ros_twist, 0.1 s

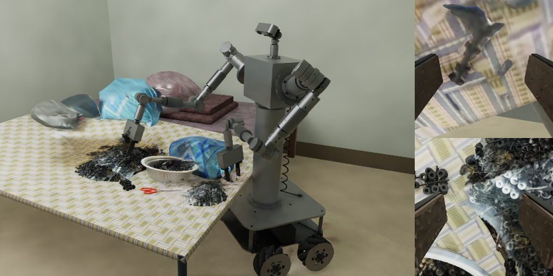R 671 -284 151, 39 9 -92, 22 -98 0, 61. L 147 -22 26, -13 7 -99, -93 -35 9, 69. Camera 890 1615 902, -32 -88 -34, -94 34 0

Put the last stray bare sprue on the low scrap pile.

right_twist: {linear: {x: 0.000, y: 0.000, z: 0.000}, angular: {x: 0.00, y: 0.00, z: 0.00}}
right_gripper: {position: 0.060}
left_twist: {linear: {x: -0.007, y: -0.001, z: -0.008}, angular: {x: 0.00, y: 0.00, z: 0.00}}
left_gripper: {position: 0.070}
